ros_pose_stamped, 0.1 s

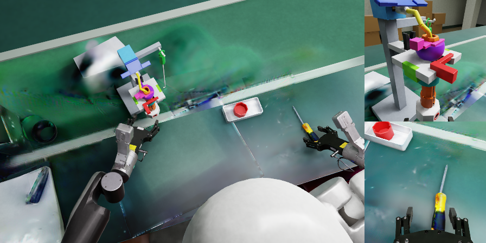R 155 -503 60, 70 5 -71, 8 -100 1, 65. L 484 -5 139, 63 -70 -34, -74 -67 2, 69. Camera 153 50 1059, 28 -17 -95, -52 -86 0
right_pose: {position: {x: 0.1552, y: -0.5031, z: 0.0603}, orientation: {x: -0.924, y: -0.039, z: -0.380, w: 0.013}}
right_gripper: {position: 0.0649}
left_pose: {position: {x: 0.4845, y: -0.0052, z: 0.1388}, orientation: {x: 0.753, y: -0.326, z: 0.520, w: 0.240}}
left_gripper: {position: 0.0687}

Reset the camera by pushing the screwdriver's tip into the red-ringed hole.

right_pose: {position: {x: 0.1472, y: -0.5055, z: 0.0579}, orientation: {x: -0.924, y: -0.018, z: -0.382, w: 0.010}}
right_gripper: {position: 0.0662}
left_pose: {position: {x: 0.4847, y: -0.0052, z: 0.1388}, orientation: {x: 0.752, y: -0.326, z: 0.520, w: 0.239}}
left_gripper: {position: 0.0694}
